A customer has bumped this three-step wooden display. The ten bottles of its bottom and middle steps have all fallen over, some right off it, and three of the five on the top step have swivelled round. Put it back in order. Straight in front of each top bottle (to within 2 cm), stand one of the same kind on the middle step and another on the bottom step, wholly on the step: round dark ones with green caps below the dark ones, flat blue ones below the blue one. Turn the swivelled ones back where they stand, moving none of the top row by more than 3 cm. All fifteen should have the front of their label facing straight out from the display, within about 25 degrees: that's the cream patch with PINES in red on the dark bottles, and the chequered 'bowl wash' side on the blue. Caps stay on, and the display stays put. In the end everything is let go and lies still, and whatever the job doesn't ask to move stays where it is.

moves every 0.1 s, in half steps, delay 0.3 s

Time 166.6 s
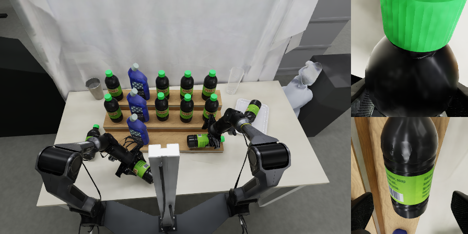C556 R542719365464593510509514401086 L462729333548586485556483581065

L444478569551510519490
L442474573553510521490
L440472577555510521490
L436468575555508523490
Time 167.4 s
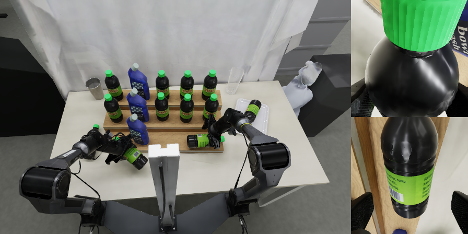C556 R542719365464593510509514401086 L449720350538590523568457559065

L427456556554502533490
L429452560552500535490
L429448562552498537490
L431448562552496541490
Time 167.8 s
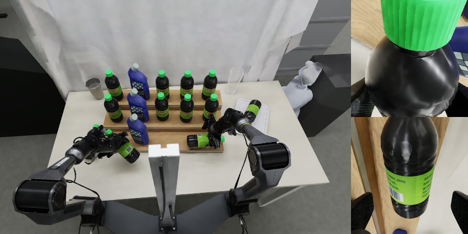C556 R542719365464593510509514401086 L439714356528585545577452543065

L431448562550494543490
L433452560548492547490
L435452561547490549490
L445458561545490551490
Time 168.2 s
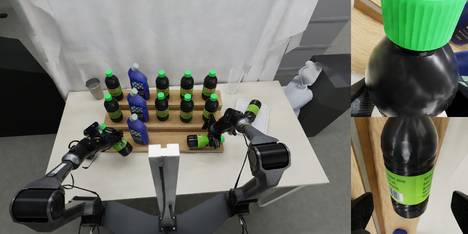C556 R542719365464593510509514401086 L432709363516577562585457531065

L451460561545490551490
L459470560541490552490
L465474556541488554490
L475478549537490554490
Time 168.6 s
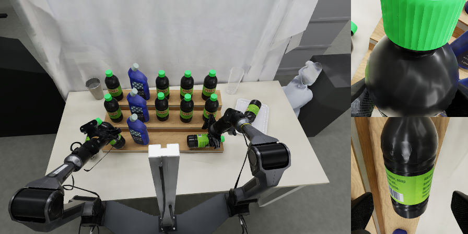C556 R542719365464593510509514401086 L426707369499566575592470527065

L482478541533490550490
L490484534530494538490
L496488528527498527490
L497494520521500517490
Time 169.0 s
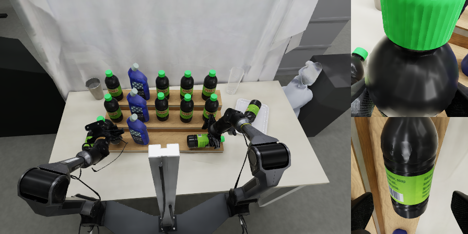C556 R542719365464593510509514401086 L424709374484556581596489527065

L497494518519500513490
L495492518517502511490
L493486516515502511490
L495482514514502509490
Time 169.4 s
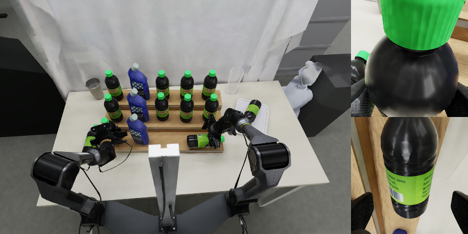C556 R542719365464593510509514401086 L425714375479554582596495528065

L495486510512502509490
L494492508508500508490
L494498506506500506490
L496500504504502506490
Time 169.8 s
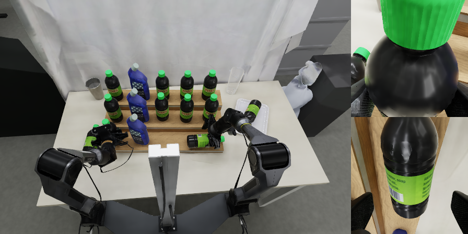C556 R542719365464593510509514401086 L425716375479553582596495527065

L496500504506500506490
L496500504506500506490
L496500504506500506490
L496498504506500506490
L496498504504502506490
L494500504504500506490
L496500504
L496498504
L496498502
L494500502
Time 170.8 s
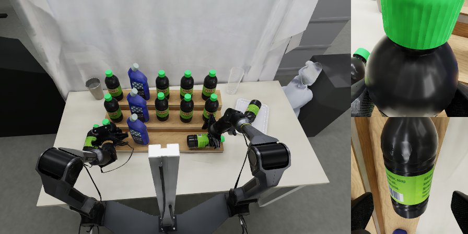C556 R542719365464593510509514401086 L425716375479552582596496527065

L496498502502502504524
L498498502502502502524
L498500500500500502518
hold
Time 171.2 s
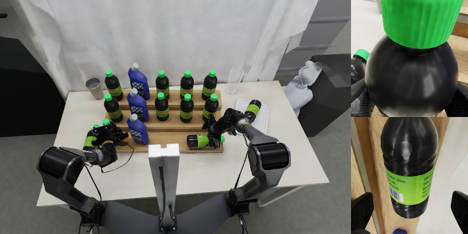C556 R542719365464593510509514401086 L425716375479551583596497527070

hold
hold
hold
L499500490
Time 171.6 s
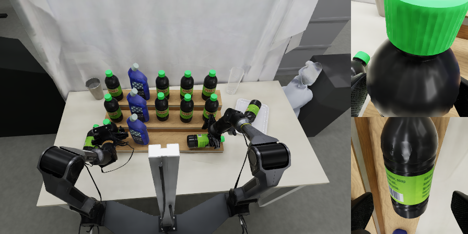C556 R542719365464593510509514401086 L425716376479551583596497527087

L497498480498498500500
L500490466496496500500
L502478456
L525474449494510500500
L545476444492526498500
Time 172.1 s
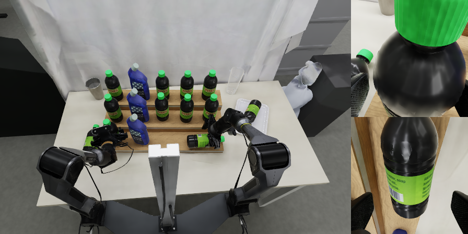C556 R542719365464593510509514401086 L424716374477551583596498528087

L541478448486540497493
L528478455482546497493
L512472469478546501490
L505464478478546503494
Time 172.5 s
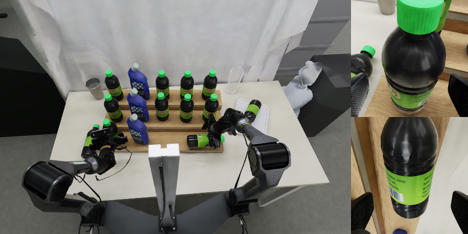C556 R542719365464593510509514401086 L428710365485554583598498520085

L502454492478544505491
L502446504480544505493
L497446510478542505491
L497446512478542505494
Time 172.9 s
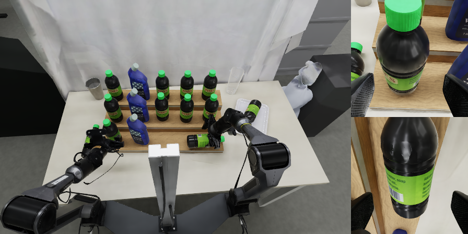C556 R542719365464593510509514401086 L428706362501563578600498501074

L495446512474536505500
L491450512471536508500
L491454510467534510500
L491454510467532510500
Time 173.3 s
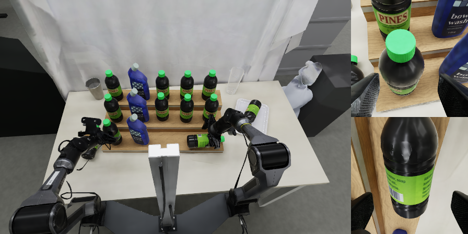C556 R542719365464593510509514401086 L426696365516572567597499477064

L496460506465532512500
L496464504465532512500
L498480498473520509500
L500492492484510503500
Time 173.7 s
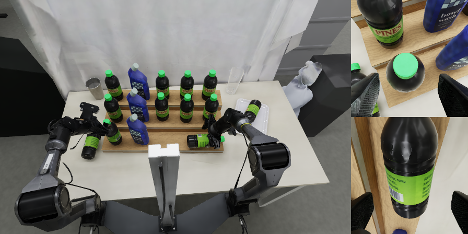C556 R542719365464593510509514401086 L425688369523583551591501459064

L501500490492502502500
L502500494
L502498494
L502498496
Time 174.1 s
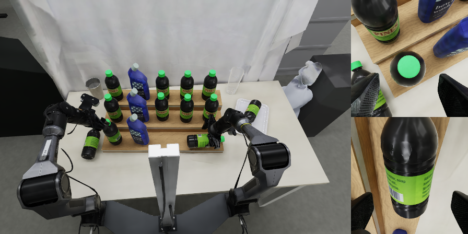C556 R542719365464593510509514401086 L424686369523588541588500452064

L502496496
L502498498
hold
hold
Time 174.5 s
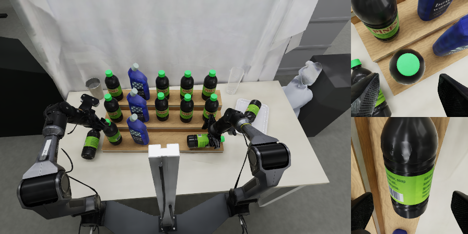C556 R542719365464593510509514401086 L424685369523589540588499452064

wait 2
L502504506
L503510512502500498500
L505522520504498498500
L504532528506498500500
L510542529
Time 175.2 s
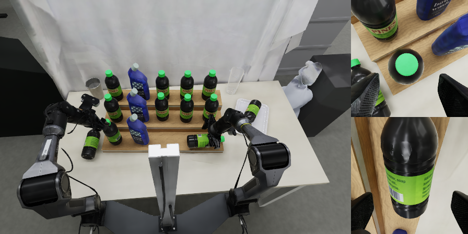C556 R542719365464593510509514401086 L424686369523589539587499451064

L513548525
L513544519502500498500
L511536517
L507522510
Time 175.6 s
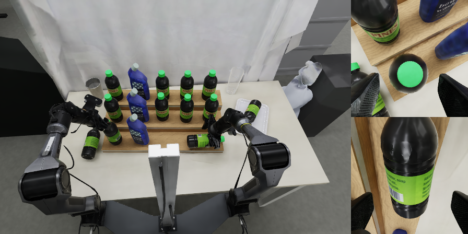C556 R542719365464593510509514401086 L425692372522589540588499452064

L504512506
L502506504
L502504502
L502504502500500498460
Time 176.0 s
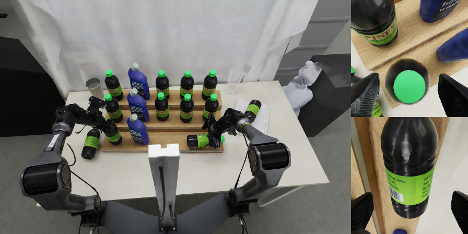C556 R542719365464593510509514401086 L427696374523589540588499452064

L502504502500500498460
L502504502500500500460
L500502502502498500475
L500502500500498500476
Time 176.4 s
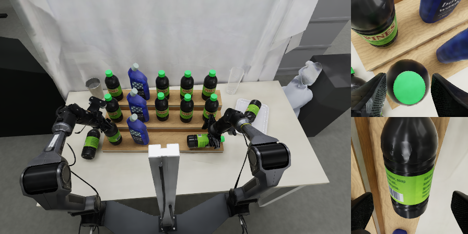C556 R542719365464593510509514401086 L427696374523589540588499452031

L500502500500500500476
L498496502502492500490
L498490506502486500490
L495478510506476500490
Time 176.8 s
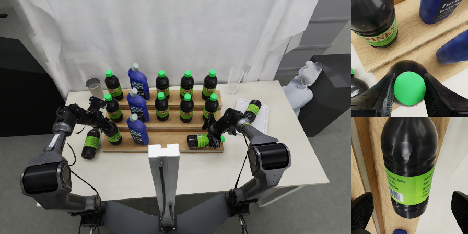C556 R542719365464593510509514401086 L427696374523588541588499452031

L491466514510468501490
L489460515512460499490
L487454517514454499490
L485454517514450499490
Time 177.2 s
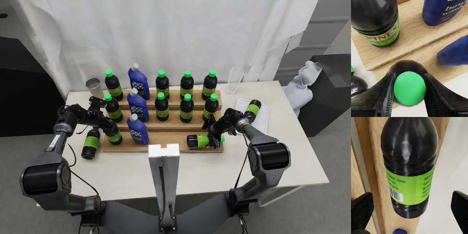C556 R542719365464593510509514401086 L427696375520589542592498460031

L485454517516450499490
L485454517516450499490
L485454519516450499490
L485454519516450499490
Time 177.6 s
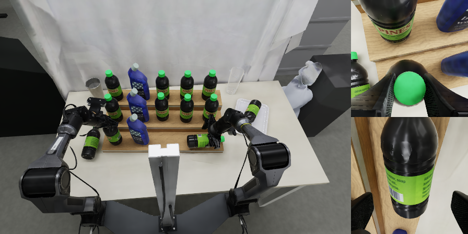C556 R542719365464593510509514401086 L426696375508589544599498485031

L485456517516452499490
L485456517516452499490
L487458515514452499490
L491458518514458499490
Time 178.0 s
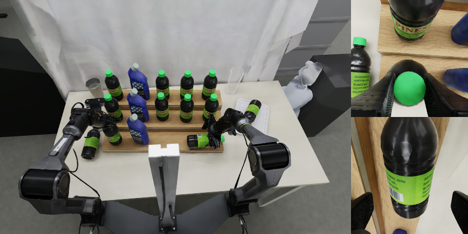C556 R542719365464593510509514401086 L425696375496589545599498512031

L493458520514462501490
L495458520514472501490
L495458520514478501490
L495464518512488503490
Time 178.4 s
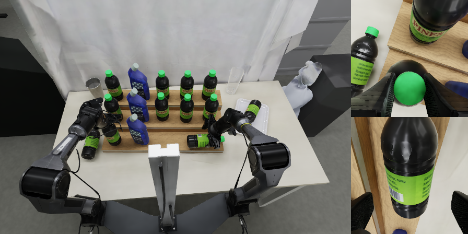C556 R542719365464593510509514401086 L424696374485589543594499535031

L495470516510492503490
L493476514508496502490
L493482512506498502490
L493486510
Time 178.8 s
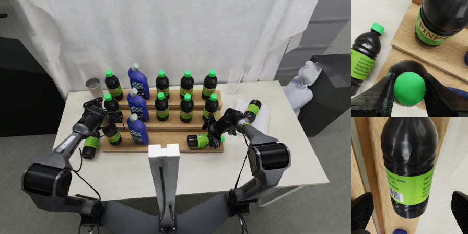C556 R542719365464593510509514401086 L425696374481589542590499543031

L492490508504498502490
L492494506
L492500506502498502490
L492502504500498502490
L492502504
L492502504
L494502504500498502532
L494502504500498502532
L494500504500498502524
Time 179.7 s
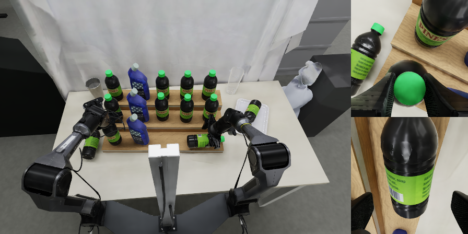C556 R542719365464593510509514401086 L425696374481589542590499543031

L492496504502498502505
L494496502
L494496502
L496496502
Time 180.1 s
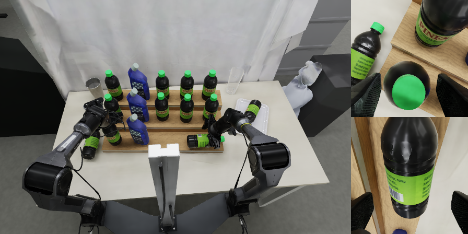C556 R542719365464593510509514401086 L425697374481589541590499543061

hold
hold
hold
hold
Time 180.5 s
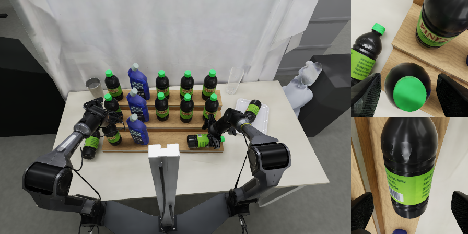C556 R542719365464593510509514401086 L424697375480589541590500544061

R498508506 L498486492500498500500
R497516510502500500500 L499474484498496502500
R493536514 L509458484494506496505
R491552518504502500500 L519448491491516489505
R487562515 L499454514489522483508
R483566511500500502500 L470464530485520479506
R486544507 L471482522487514485500
R488536503 L463502520485516485506
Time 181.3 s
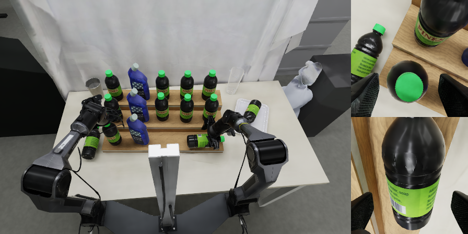C556 R542726367465593511508515402086 L425690375486591540592497539068

R490532501498500500500 L451510519483516485506
R492526502 L437524521481520485508
R492516500 L435534514481522485505
R494506500 L462528506487518489500
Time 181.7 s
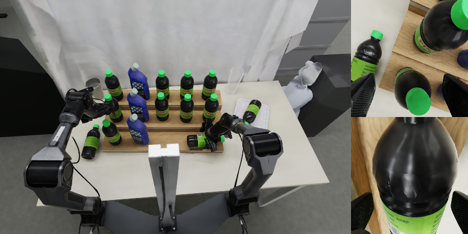C556 R541732368465593511509515402086 L418688379494593535594493534075

R494504500 L468536502489518489505
R494504500 L466544502487518489505
R494504500 L462558498485522489505
R496504500 L460568494483524489500
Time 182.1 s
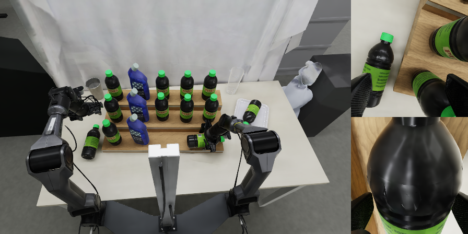C556 R540734368465593510509514401086 L406694382503596526596489527083

R498502500500500502460 L464570492483526489500
R498502500500500502460 L468572490485526489500
R500500500500500500466 L472574490485524489500
R502500500500500500473 L477576489485524489500
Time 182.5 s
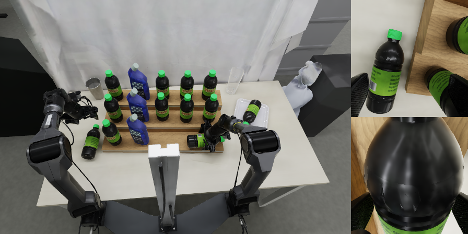C556 R540734368465593510509514401079 L399703382509598518597488519087

R500500500500500500474 L486550493490516491500
R500500500500500500474 L492550496490518491500
L494550498490518491500
L498546498490518491500
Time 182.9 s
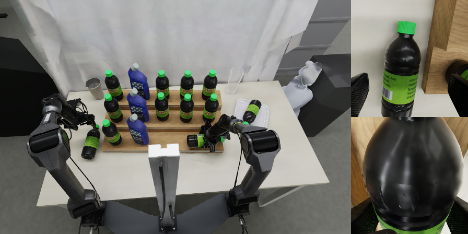C556 R540734368464593510509514401065 L392718380515599507599485507087

R500488500 L502528498494510494500
R500474498 L504508500498506494500
R500464498 L506498500
R500456502 L506496500
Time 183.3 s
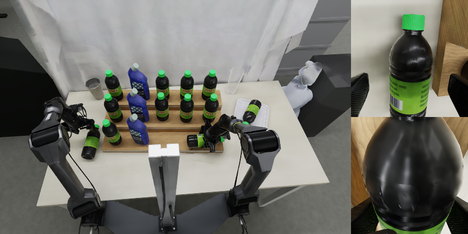C556 R540734368464593510509514401065 L391725379518598501598482500087

R500452506 L508496500
R497450514506500502490 L508496500
R497452518508500502490 L506496500
R497452516508500500490 L504498498
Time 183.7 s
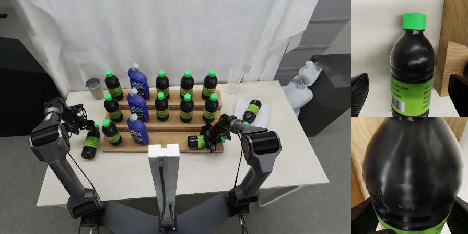C556 R540732366465593507509511401065 L391725379518598501598482499087

R499454516508502500490
R499454516508500500490
R497460516508500502490
R497466514508500502490
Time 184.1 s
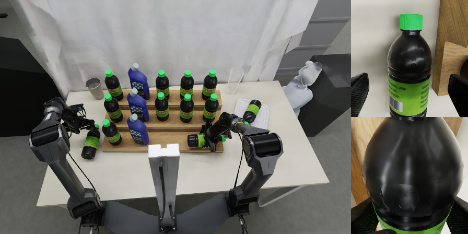C556 R540729366465593507509511401065 L391725379519598501598481499087

R497470514508500502490
R497470514508500502490
R497470514508500502490
R497470514508500502490
